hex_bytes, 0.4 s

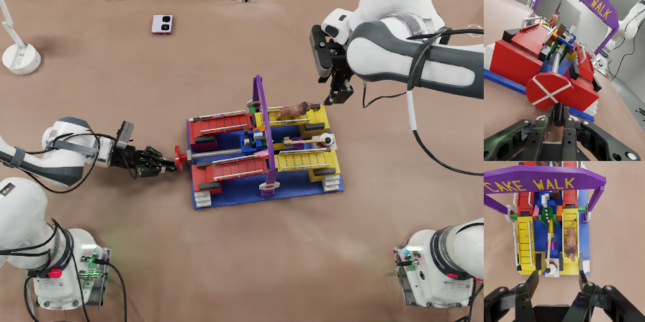R 216 761 486, -18 98 -6, -14 4 99, 66. L -233 980 349, 93 35 -12, 9 -54 -84, 17. Camera 1027, -1 94 35, 100 1 0

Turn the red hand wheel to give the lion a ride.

8008008008008008003B181D7BC7F57E17DE7F5FFF
